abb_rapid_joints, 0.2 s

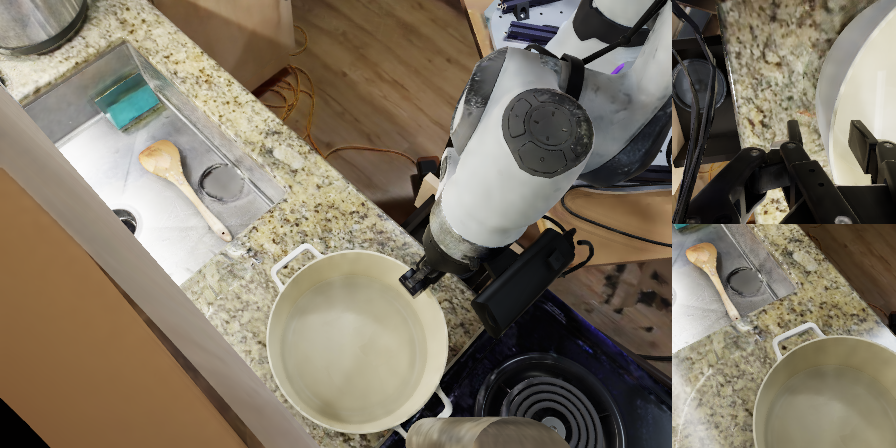R joints 22 19 17 -142 -26 164 124, 357 332 273, 8 4 -100, 86 50 9, 37. Camera 514 489 911, -6 -37 -93, -99 15 0
MoveAbsJ [22.4,19.0,17.0,-142.5,-26.4,164.1,123.9], vmax, fine, tool0;
g_MoveTo 37.0;

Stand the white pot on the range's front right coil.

MoveAbsJ [25.7,25.1,12.8,-139.0,-30.0,166.7,126.7], vmax, fine, tool0;
g_MoveTo 36.7;
